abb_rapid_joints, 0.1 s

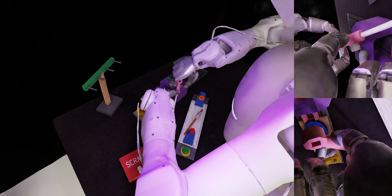R joints 80 -25 -2 103 -115 44 -24, 409 52 141, 16 -17 -97, -83 -56 -4, 13, tips -52 -84 193, -47 -102 193, -28 -77 100, -9 -79 93, 10 -87 83. L joints 35 -55 37 104 -55 11 -21, 397 92 133, -20 -85 -48, 81 14 -58, 27, tips -49 78 196, -48 115 197, -23 75 103, -3 77 97, 16 85 87. Camera 59 525 703, 52 -42 -75, -63 -78 -1
T_ROB_R: MoveAbsJ [80.3,-25.2,-2.2,102.6,-115.2,44.2,-24.0], vmax, fine, tool0;
T_ROB_R: g_MoveTo 13.2;
T_ROB_R: Set_thumb [-52.5,-84.4,192.7];
T_ROB_R: Set_index [-47.1,-101.7,192.5];
T_ROB_R: Set_middle [-27.7,-76.6,99.7];
T_ROB_R: Set_ring [-8.9,-79.3,93.3];
T_ROB_R: Set_little [9.6,-86.7,82.9];
T_ROB_L: MoveAbsJ [35.0,-54.8,37.4,103.9,-55.3,11.3,-21.4], vmax, fine, tool0;
T_ROB_L: g_MoveTo 27.5;
T_ROB_L: Set_thumb [-49.0,78.1,196.0];
T_ROB_L: Set_index [-48.5,114.7,196.8];
T_ROB_L: Set_middle [-22.6,75.3,102.8];
T_ROB_L: Set_ring [-2.9,77.3,97.1];
T_ROB_L: Set_little [15.7,84.6,87.3];

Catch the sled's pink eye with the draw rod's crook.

T_ROB_R: g_MoveTo 0.0;
T_ROB_R: Set_thumb [-52.5,-84.4,192.8];
T_ROB_R: Set_index [-47.1,-101.8,192.5];
T_ROB_R: Set_little [9.5,-86.9,82.8];
T_ROB_L: MoveAbsJ [34.9,-54.4,37.1,103.9,-55.7,10.9,-21.6], vmax, fine, tool0;
T_ROB_L: g_MoveTo 26.3;
T_ROB_L: Set_little [15.6,84.8,87.2];
